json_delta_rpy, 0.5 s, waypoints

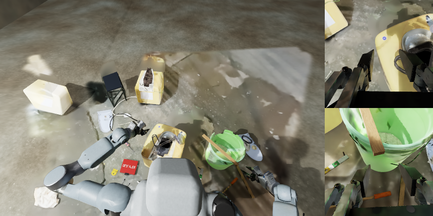R 275 -574 333, 64 25 -73, 46 -88 11, 48. L 519 172 485, 60 -43 -67, -65 -76 -10, 40. Camera -57 26 1475, 62 3 -79, 4 -100 -1

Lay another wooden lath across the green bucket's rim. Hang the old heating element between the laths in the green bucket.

{"right": {"position": {"x": -62.5, "y": -125.9, "z": -140.9}, "rotation": {"roll": -6.9, "pitch": 3.7, "yaw": -12.9}, "grip": 0.49}, "left": {"position": {"x": -32.6, "y": -45.5, "z": -20.0}, "rotation": {"roll": 2.5, "pitch": 8.1, "yaw": -9.6}}}
